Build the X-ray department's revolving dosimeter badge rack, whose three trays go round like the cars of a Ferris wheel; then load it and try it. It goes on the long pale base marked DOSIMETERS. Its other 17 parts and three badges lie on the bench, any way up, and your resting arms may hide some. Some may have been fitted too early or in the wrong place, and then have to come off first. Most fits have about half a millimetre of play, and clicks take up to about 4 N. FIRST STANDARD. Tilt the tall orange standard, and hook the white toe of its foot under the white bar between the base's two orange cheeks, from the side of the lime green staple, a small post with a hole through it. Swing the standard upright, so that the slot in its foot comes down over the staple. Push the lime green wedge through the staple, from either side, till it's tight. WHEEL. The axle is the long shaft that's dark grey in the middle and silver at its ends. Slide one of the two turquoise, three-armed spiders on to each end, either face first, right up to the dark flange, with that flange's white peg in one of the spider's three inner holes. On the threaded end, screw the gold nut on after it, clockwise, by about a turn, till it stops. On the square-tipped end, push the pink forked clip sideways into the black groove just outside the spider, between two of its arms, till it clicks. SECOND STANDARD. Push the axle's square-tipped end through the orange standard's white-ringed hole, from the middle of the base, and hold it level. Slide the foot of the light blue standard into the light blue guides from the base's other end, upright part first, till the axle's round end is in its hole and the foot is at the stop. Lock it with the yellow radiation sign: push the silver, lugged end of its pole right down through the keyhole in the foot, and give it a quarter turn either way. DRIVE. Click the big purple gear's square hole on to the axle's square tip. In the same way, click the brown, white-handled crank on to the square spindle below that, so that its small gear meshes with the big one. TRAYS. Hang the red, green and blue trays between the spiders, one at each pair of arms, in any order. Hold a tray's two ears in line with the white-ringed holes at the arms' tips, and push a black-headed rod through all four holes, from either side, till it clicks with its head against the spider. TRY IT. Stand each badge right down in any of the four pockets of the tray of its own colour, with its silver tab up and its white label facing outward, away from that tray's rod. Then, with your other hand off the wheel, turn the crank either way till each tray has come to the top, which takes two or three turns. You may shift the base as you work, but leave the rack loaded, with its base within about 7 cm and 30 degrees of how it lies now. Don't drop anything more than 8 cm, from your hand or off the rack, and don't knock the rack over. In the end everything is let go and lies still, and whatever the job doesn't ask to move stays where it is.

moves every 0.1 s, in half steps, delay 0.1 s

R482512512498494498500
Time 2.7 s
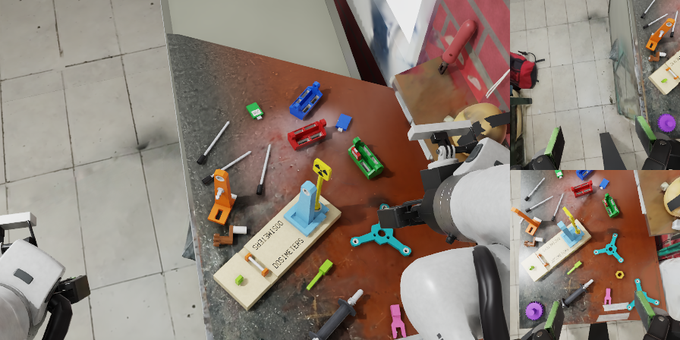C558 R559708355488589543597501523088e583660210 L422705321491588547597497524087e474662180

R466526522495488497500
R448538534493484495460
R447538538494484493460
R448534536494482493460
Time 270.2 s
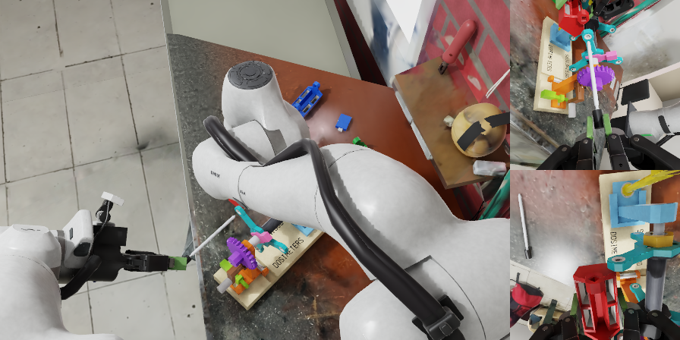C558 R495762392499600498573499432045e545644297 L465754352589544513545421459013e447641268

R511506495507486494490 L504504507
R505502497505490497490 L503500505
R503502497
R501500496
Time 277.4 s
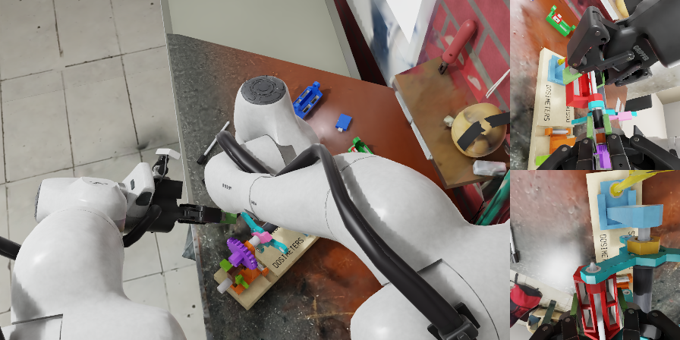C558 R499765388498600498572500431045e547643295 L488755376589544513545421459013e454647280

L504500507
L503500505
L503500505
L503500505
L503500505
L503500505
L503500505
L503500505
R507488492 L507488496
R514476487 L514478489
R522468477 L522470481
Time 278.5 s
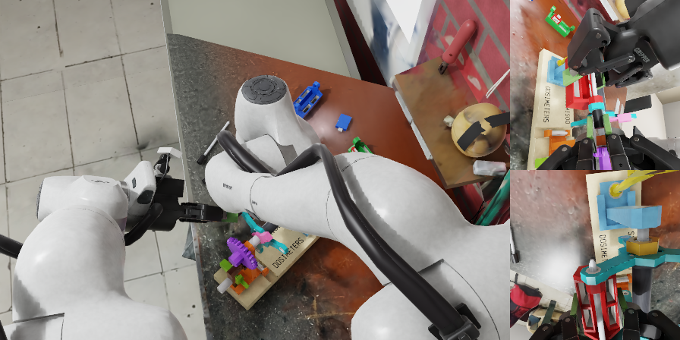C558 R500763387498600498572500431045e549642294 L489753375589543513544420459013e454646279

R525472474 L526472478
R525480474 L525480476
R527484472 L527484476
R518490480 L519490484
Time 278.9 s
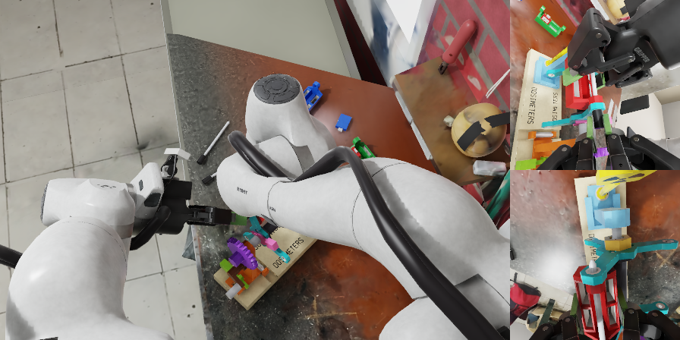C558 R505758383498600498572500431045e554639289 L494748371589543513545420459013e455643273

R517496482 L517496486
R515498484 L516498488
R518498480 L519498484
R515500484 L516498488
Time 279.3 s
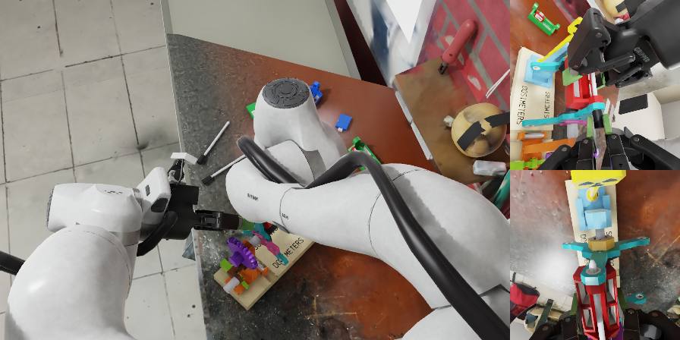C558 R508757380498600498572500431045e557638286 L497747368589543512544420459013e455641270

R510502490 L510502492
R510502490 L510502492
R512504487 L512502489
R513504485 L514502489
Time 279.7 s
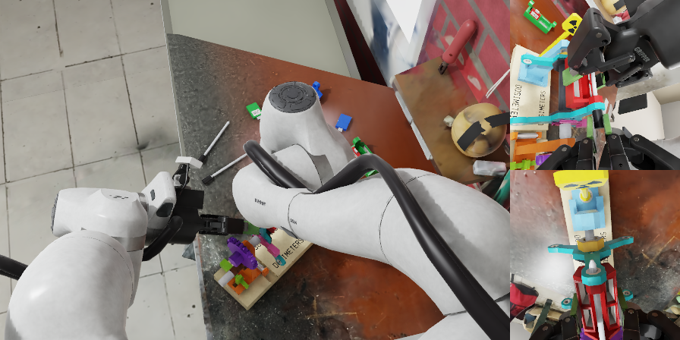C558 R510757378498600497572500431045e559637285 L499747366589543512544420459013e455641268

R508502490 L508502492
R505502493 L505502497
hold
hold
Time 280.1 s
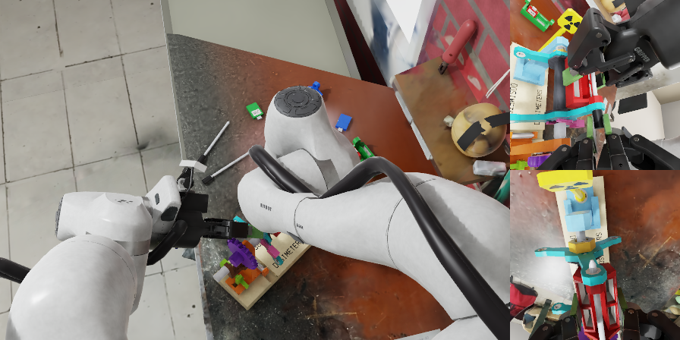C558 R511757377498600497572500431045e561637284 L500748365589543513544420459013e456640267

hold
R500500500
hold
R502500500500500500514
R502500500500500500510
R502500500500500500510
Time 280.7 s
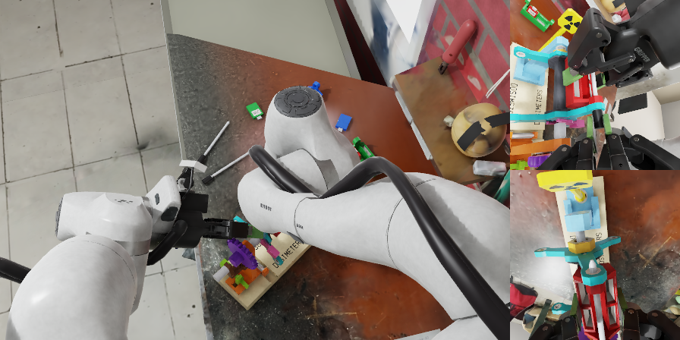C558 R511758376498600497572499431051e561637283 L500748365589543513545420459013e456640267

hold
R499474506
R501452506
R505432505500496500500
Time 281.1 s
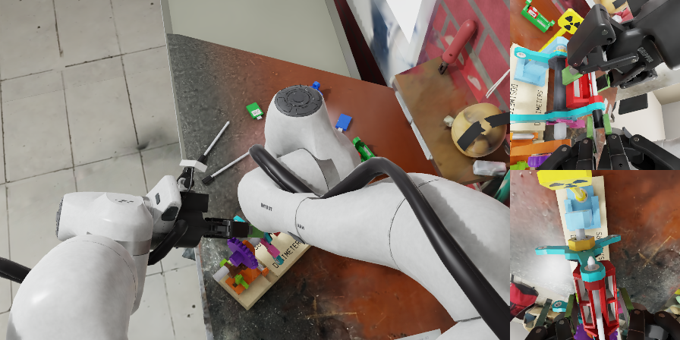C558 R511753377498600498572500431056e562637282 L500748365589543513545420459013e456640267

R510432506500494500500
R516454517500480500500
R522472528500468500500
R528484535500464500500
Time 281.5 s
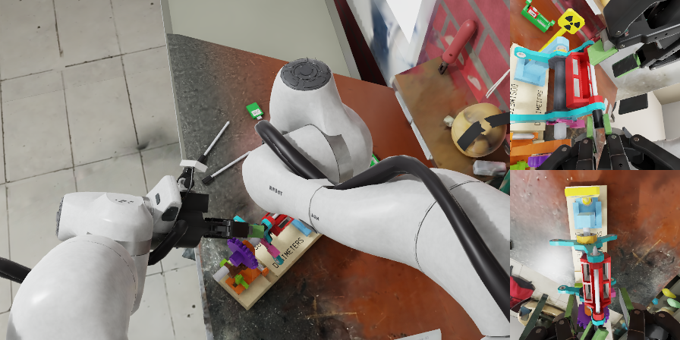C558 R514743379497600498581501441056e565636280 L500748365589543513545420459013e456640267

R527482537500464500500
R524478536500464500500
R524478536500462502500
R526480535500462502500
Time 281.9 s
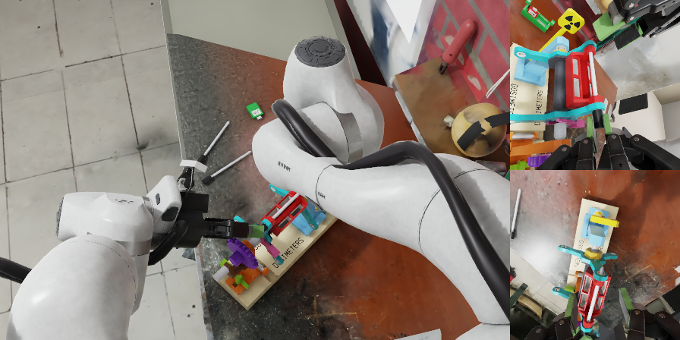C558 R519739387498600498594501466056e564636282 L500748365589543513545420459013e456640267

R526480535500462502500
R524484536500462500500
R524488536500464500500
R524500536500464502488
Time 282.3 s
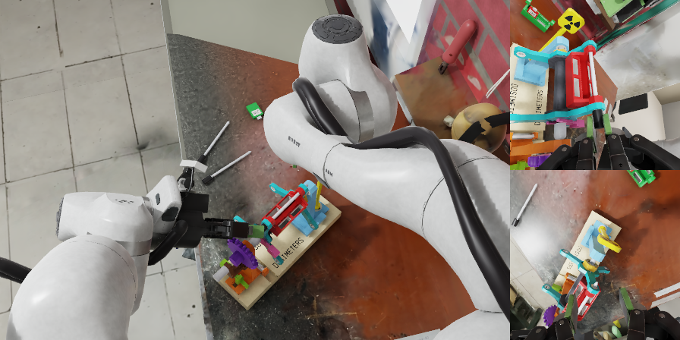C558 R524735393498600499600502493056e563637284 L500748365589544513545420459013e456640267

R524508536500462502488
R526518535500462502491
R523522538500462502500
R523522538500462502500
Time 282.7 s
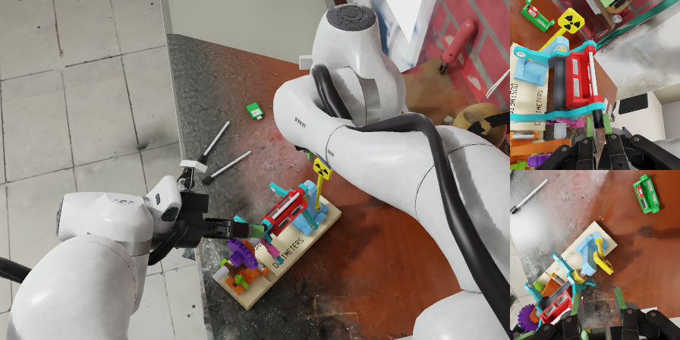C558 R529737399498600499598503517043e561638288 L500748365589544513545420459013e456640267

R525522538500464502500
R525522538500464502500
R525522538500462502500
R525520538502462502500
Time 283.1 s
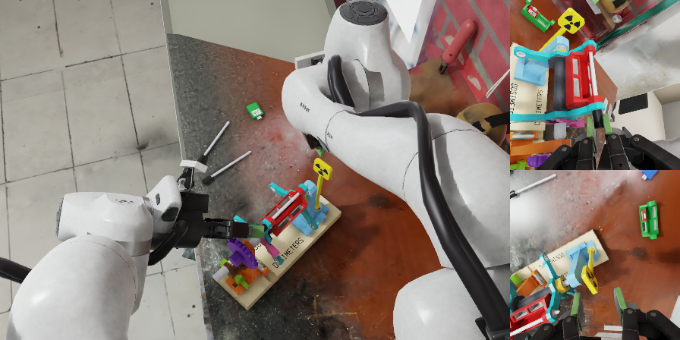C558 R535742407497600498588503547043e558641295 L500748365589544513545420459013e456640267

R524520536502462502500
R524522536500462502500
R525522538500462502500
R523524538500462502500
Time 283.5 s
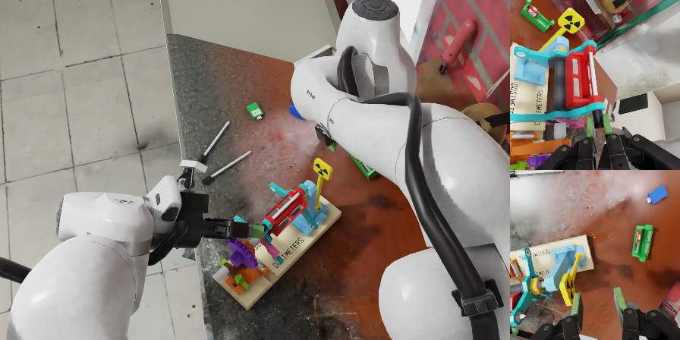C558 R540747414497600498572503569043e556643301 L500748365589544513545420459013e456640267

R521524532500462502500
R519530531500464502500
R517536529500464502500
R514540526502462502500
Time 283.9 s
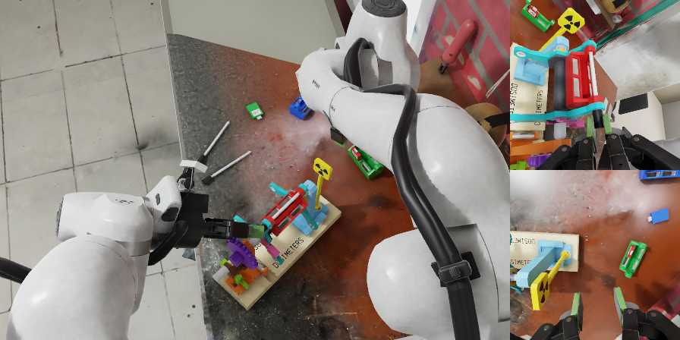C558 R544752419497600498553504585043e554647306 L500748365589544513545420459013e456640267

R514540526503462503500
R513540524503462503500
R516538525500462502500
R514538526500462502500
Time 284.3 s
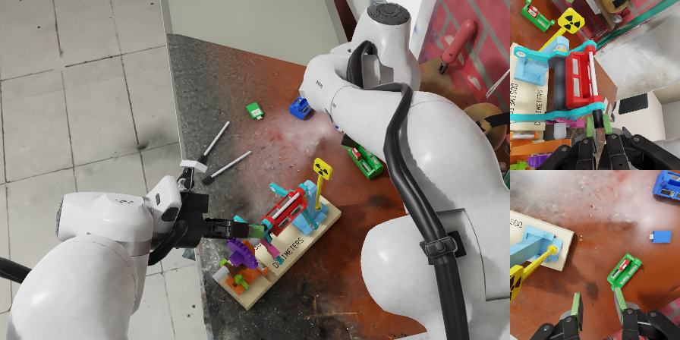C558 R548761423497600498524503597043e554651313 L500748365589544513545420459013e456640267

R514540526500462502500
R516540525502464502500
R516540525502464502500
R513538524502462502500
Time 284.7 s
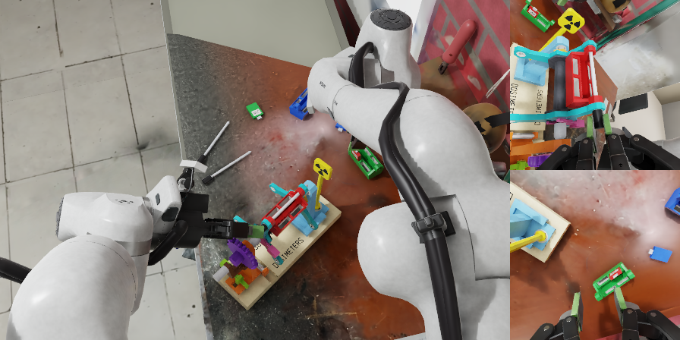C558 R551769428497600498497502600043e555656319 L500748365589544513545420459013e456640267

R516540525500462502500
R516540525500464502500
R513536522500468502500
R510524516502478502500
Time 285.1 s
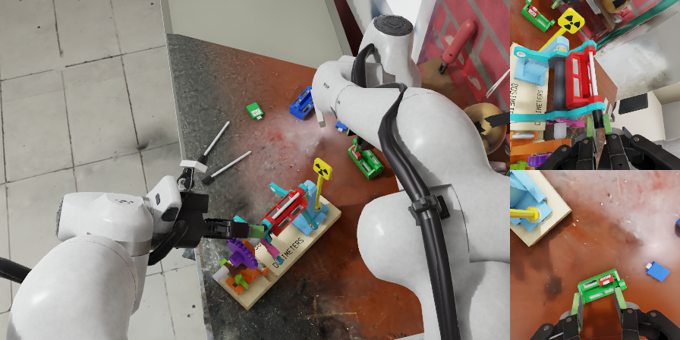C558 R554777432496600497471502596043e556660324 L500748365589544513545420459013e456640267

R507518513502482502500
R507516513500482502500
R507518513500484500500
R508516510500486500500
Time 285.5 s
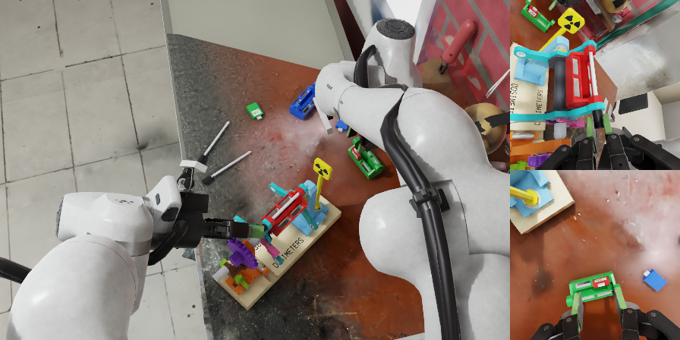C558 R555781434496600497460501592043e557663327 L500748365589544513545420459013e456640267

R504510507500488500500
R506512509500490500500
R506514511500488500500
R506514507500488500500
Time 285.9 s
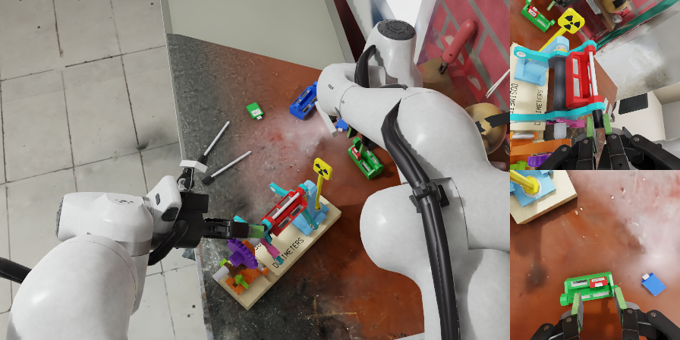C558 R556783435496600497452501588043e558664329 L500748365589544513545420459013e456640267

R503506505
R503502503
hold
hold
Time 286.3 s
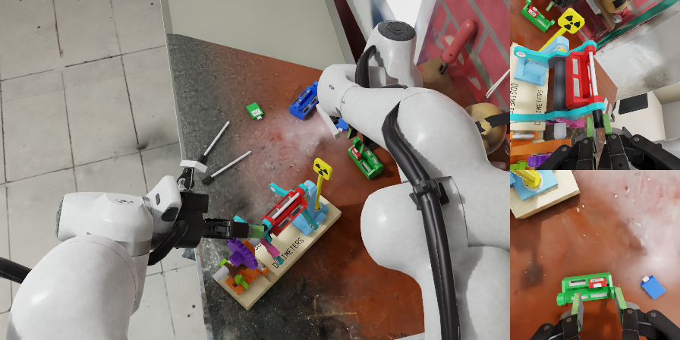C558 R556784436496600497450501586043e558666330 L500748365589544513545420459013e456640267

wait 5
R500516500502502498500
R498528500503502495500
R498526498
R498518498
R502514500
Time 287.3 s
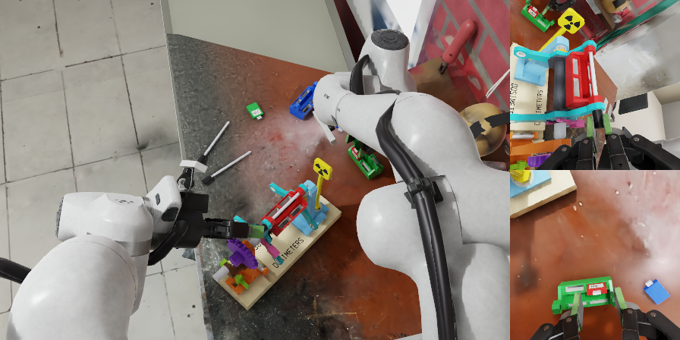C558 R556788436498600498450500587043e557667331 L500748365589543513545420459013e456640267

R502518500
R498518500502500500500
R498508500
R500508498
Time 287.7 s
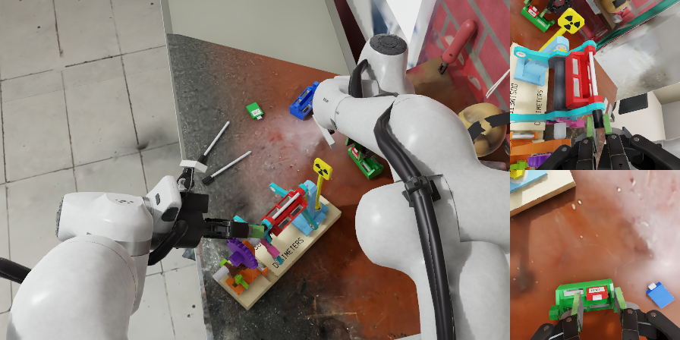C558 R556791436498600499450500587043e557669332 L500748365589543513545420459013e456640267

R500512498
R498516498
R498510498
hold
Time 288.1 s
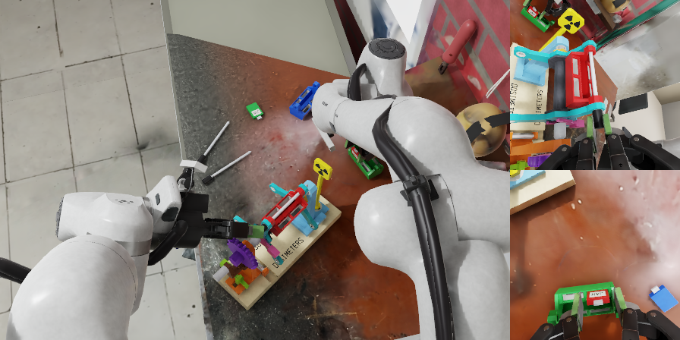C558 R556794436498600499450500587043e557669332 L500748365589543513545420459013e456640267

hold
R500498500500500500460
R500498498500500500460
R500500498500500500460
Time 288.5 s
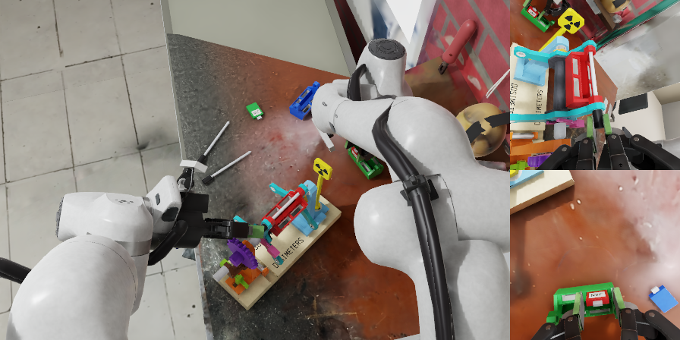C558 R556794436498600499450500587030e557669332 L500748365589543513545420459013e456640267

R500500498500500500470
R500500500500500500472
R500500500500500500472
R500500500500500500472
hold
R498492500
R498484498
R497480497
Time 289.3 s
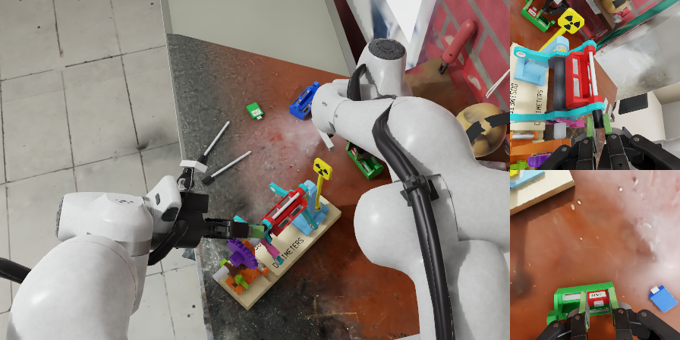C558 R556792436498600499450500587028e557669332 L500748365589543513545420459013e456640267

R497480495
R497484497
R497482497
R499480496
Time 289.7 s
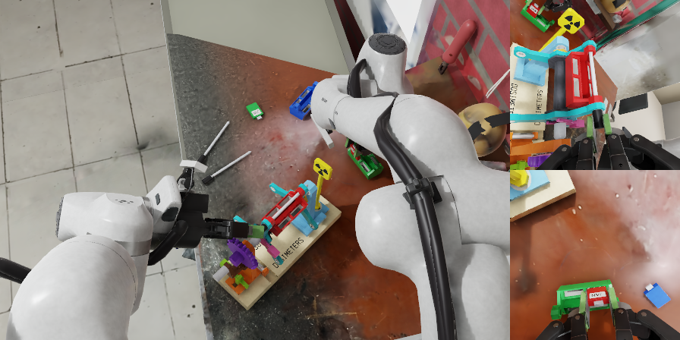C558 R555789435498600499450500587028e557666330 L500748365589543513545420459013e456640267

R499478496
R502486498
R502496498
R504502499
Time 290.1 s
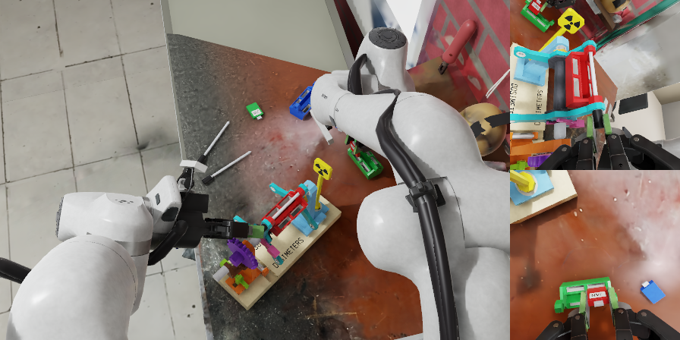C558 R554786435498600499450500587028e557665329 L500748365589543513545420459013e456640267

hold
hold
hold
hold
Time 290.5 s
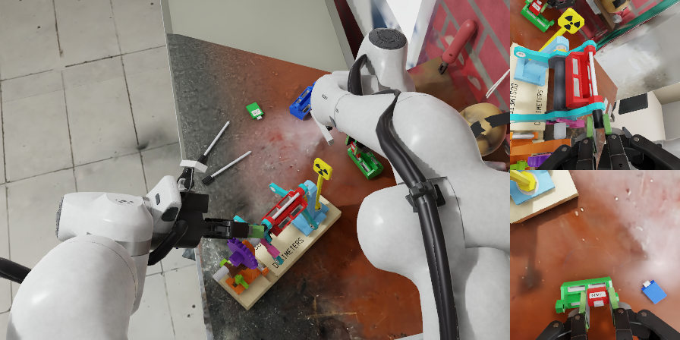C558 R554786435498600499450500587028e557665329 L500748365589543513545420459013e456640267

hold
hold
R483486498500510500490
R464472494500518500490
R435450485502526498490
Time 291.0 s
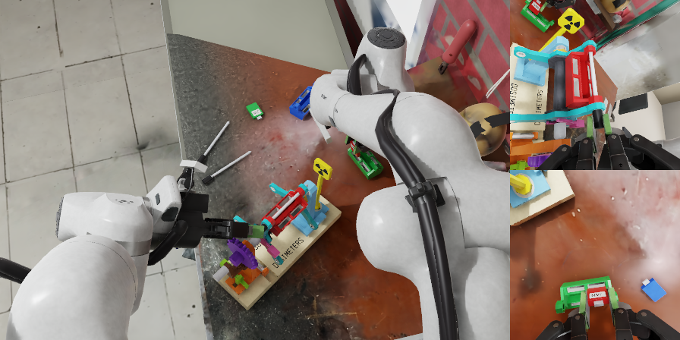C558 R551783435498600499456500590028e555664328 L500748365589543513545420459013e456640267

R426440481502534498490
R424436480502538498490
R426436481500538498490
R433436474500538498490
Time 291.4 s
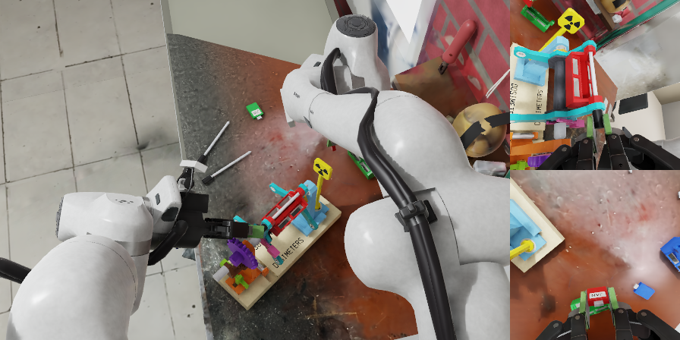C558 R535771432499600501482499598028e551658321 L500748365589543513545420459013e456640267

R435436465500538498490
R444436449502538498490
R448436440502538498490
R447436436502536498490
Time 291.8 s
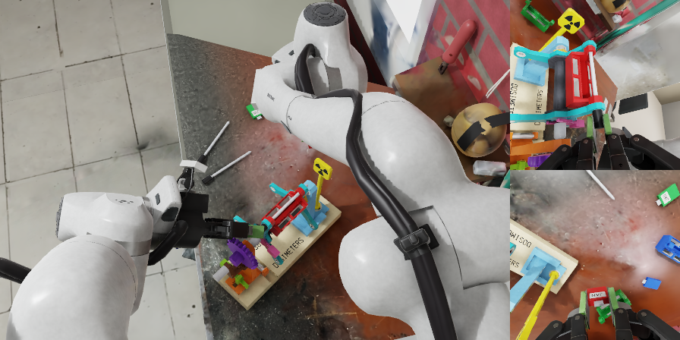C558 R522757423500600502510498599028e548652312 L500748365589543513545420459013e456640267

R450436437500538498490
R455440434500538498490
R460442429502538498490
R476454429502532498490
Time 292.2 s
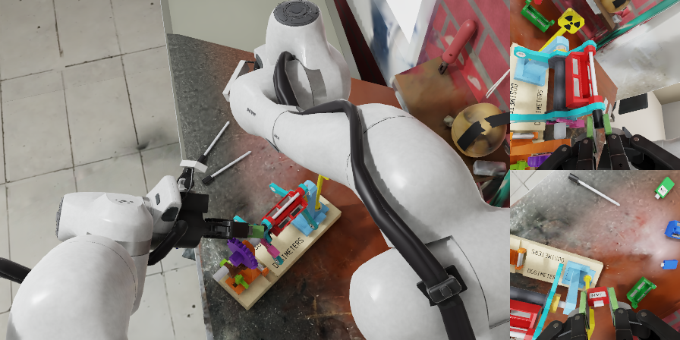C558 R512744410502600502538497593028e550645301 L500748365589543513545420459013e456640267

R489464431502528500490
R499474439500526500490
R497472437502524500490
R492472434500524498490
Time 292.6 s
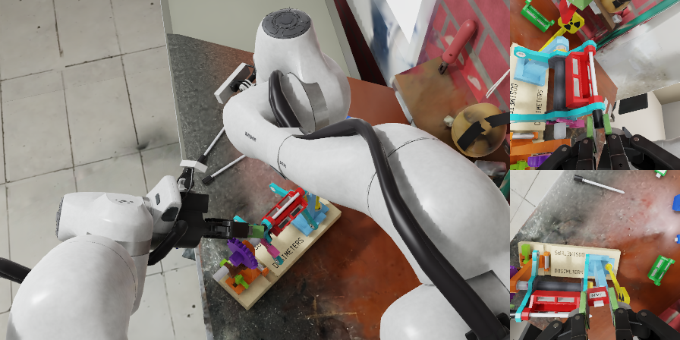C558 R510737398503600502555496583028e555640290 L500748365589543513545420459013e456640267

R495474438500522498490
R498484462500514500490
R499508476501508496490
R498526480500508492490
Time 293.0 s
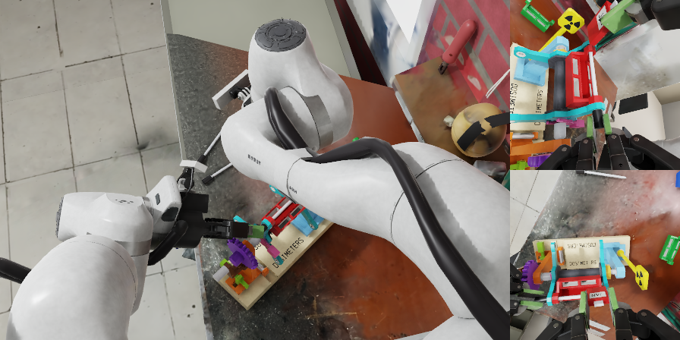C558 R509734389505600502565496576028e559637284 L500748365589543513545420459013e456640267

R493530479500506492490
R497518484501504496490
R501516494
R499514496500500498490
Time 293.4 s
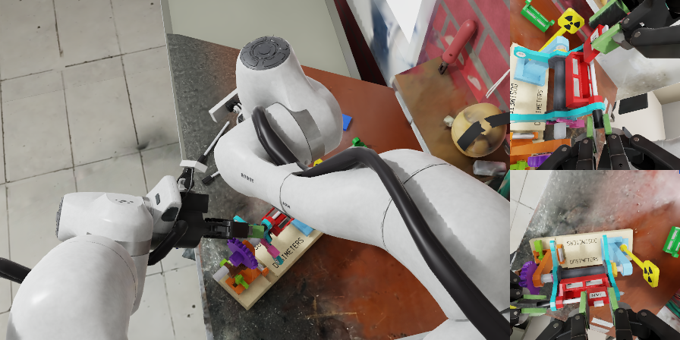C558 R509739386509600502567492574028e558637285 L500748365589543513545420459013e456640267

R500516498499500496490
R498516500
R498514498499500496490
R498514498
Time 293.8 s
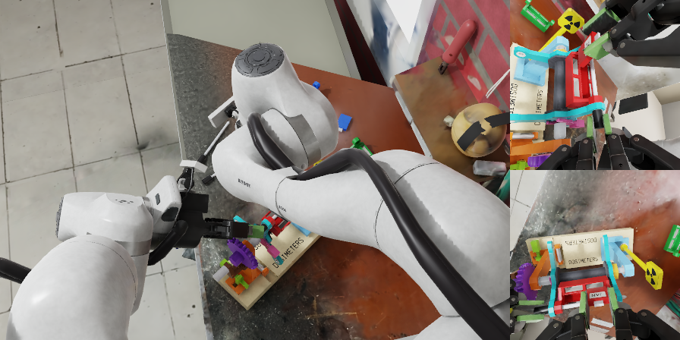C558 R508742386511599501567491574028e557638286 L500748365589543513545420459013e456640267

R500508498
hold
hold
hold
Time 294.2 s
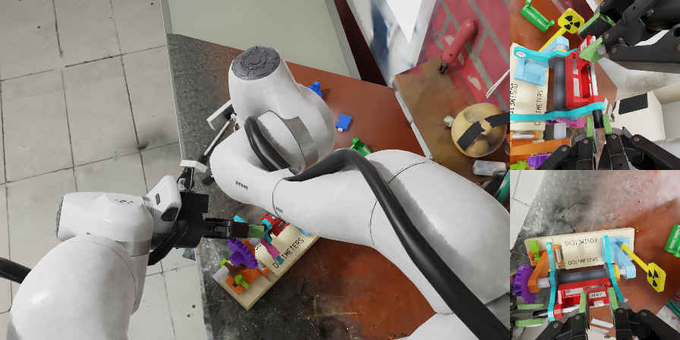C558 R508743386512599501567491574028e556638286 L500748365589543513545420459013e456640267

R502504500500500498490
R504506499497500497490
R504508499497500495490
R502508500
R502508500
R502508498
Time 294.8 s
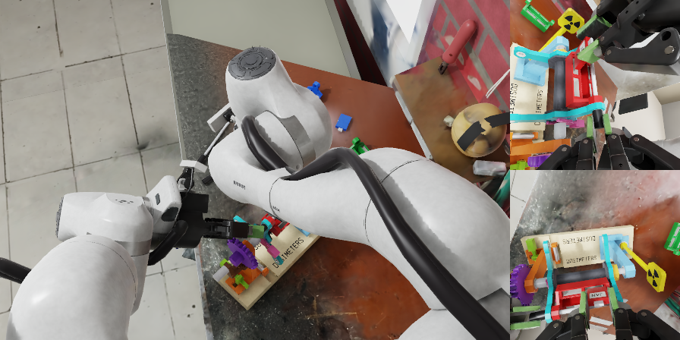C558 R509745386515599500566490574028e556638287 L500748365589543513545420459013e456640267

R502508498
R502510498
R499510496498502500490
R499508496
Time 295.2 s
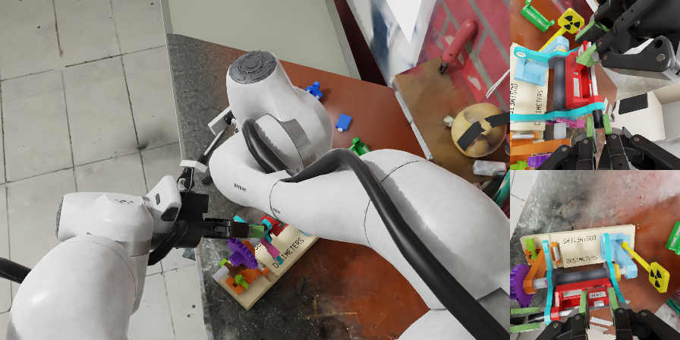C558 R509746385515599500567490574028e556639287 L500748365589543513545420459013e456640267

R500506498493502506490
R502506500492504508490
R503508503490504508490
R500508502493502506490
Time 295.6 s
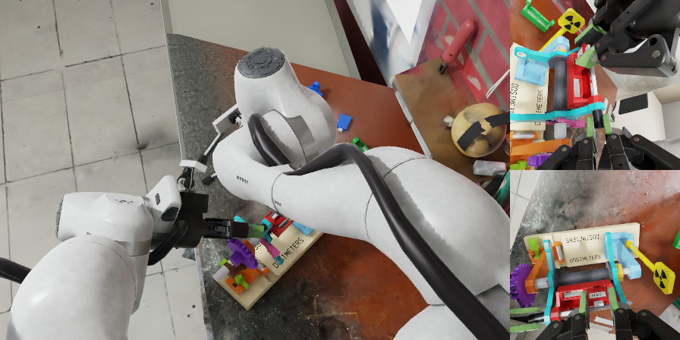C558 R510747385511599495569496572028e555639288 L500748365589544513545420459013e456640267

R500508500495502503490
R500510500
R500514500
R500512500
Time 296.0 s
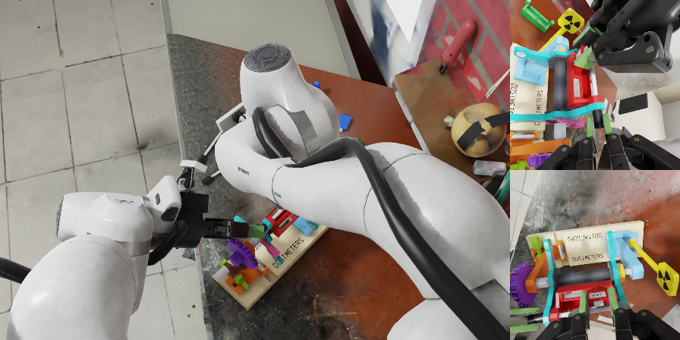C558 R510748385510599492570499572028e555639289 L500748365589544513545420459013e456640267

R500510500
R502512500
R500508500
R498506500
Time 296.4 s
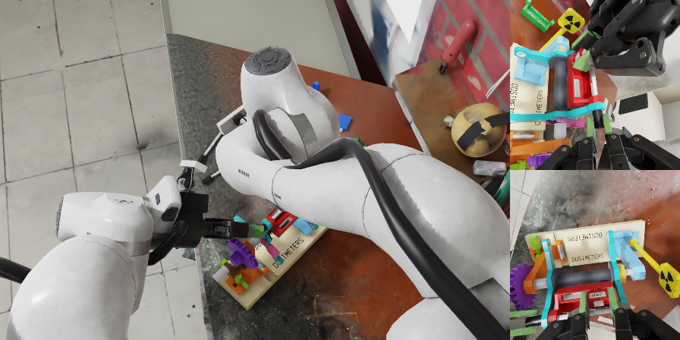C558 R511750384510599492570499572028e555639290 L500748365589544513545420459013e456640267

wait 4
R500502500
hold
R500500500500500500514
R500500500500500500507
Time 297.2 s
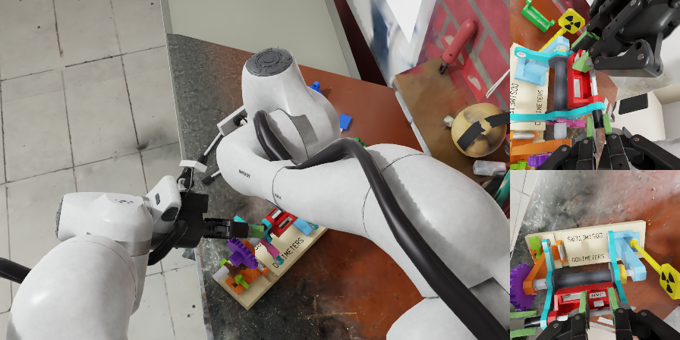C558 R511750384510599492569499572028e555639290 L500748365589544513545420459013e456640267

R500500500500500500507
hold
R498476500
R497456503
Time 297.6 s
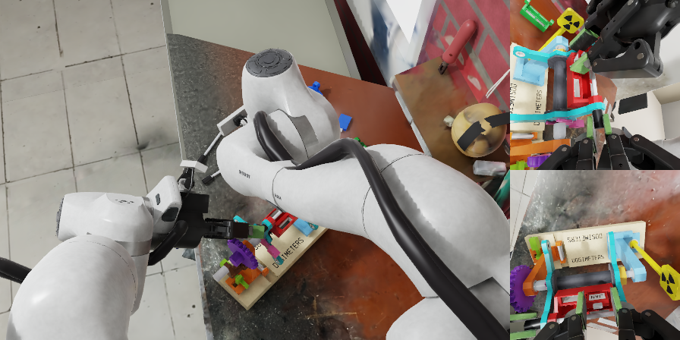C558 R511749385509599493569499572035e555639289 L500748365589543513544420459013e456640267

R502436508
R507436513
R527454531500502498500
R544468544497504497500
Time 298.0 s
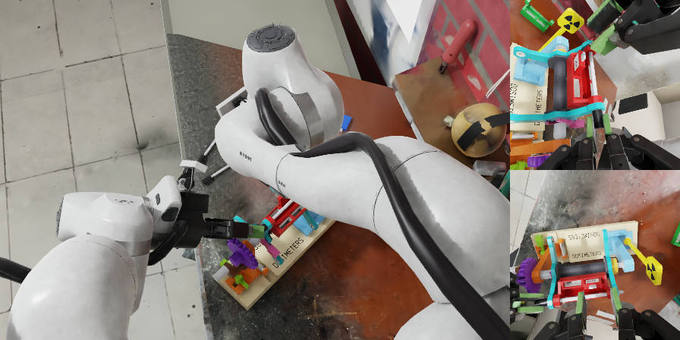C558 R512737388509599493570499571035e556639289 L500748365589543513545420459013e456640267

R541484540
R535482539497504497500 L502502498505500503490
R535476539498504498500 L503502497508500508490
R549472549498506498500 L507502494508498510490
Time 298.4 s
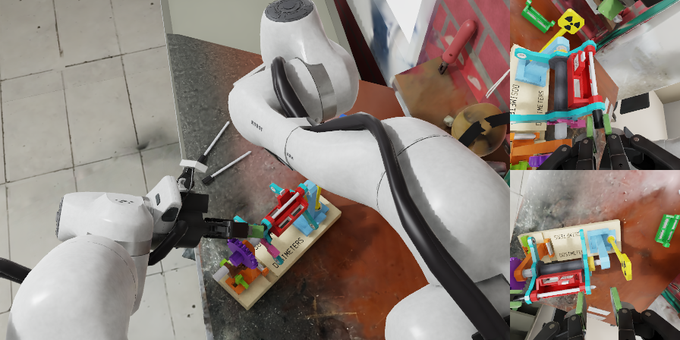C558 R521734397511599491572499569035e555641293 L500748365588545514546423457013e456640265

R550476551496506499526 L510504490511498514490
R543480548495504497526 L512506489516500517490
R544482550496504499523 L514508487516500517490
R548490551498504498514 L514510487516500517490
